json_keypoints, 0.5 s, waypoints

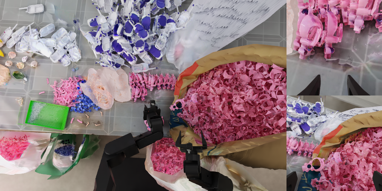R 429 -228 339, 96 -1 -28, 8 -96 28, 99. L 575 -14 70, 64 28 -72, 21 -96 -19, 35. Camera 449 9 1509, 13 1 -99, 5 -100 0
{"right": {"points": [313.9, -226.9, 373.3, 424.5, -170.6, 322.7, 433.6, -284.6, 355.9]}, "left": {"points": [498.5, -47.7, 156.0, 581.0, -40.8, 64.9, 569.7, 11.9, 75.2]}}

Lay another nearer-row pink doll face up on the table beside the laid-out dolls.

{"right": {"points": [313.9, -226.9, 373.3, 424.5, -170.7, 322.8, 433.6, -284.5, 355.8]}, "left": {"points": [544.9, -17.6, 101.9, 630.9, -12.0, 14.2, 624.7, 40.0, 28.2]}}
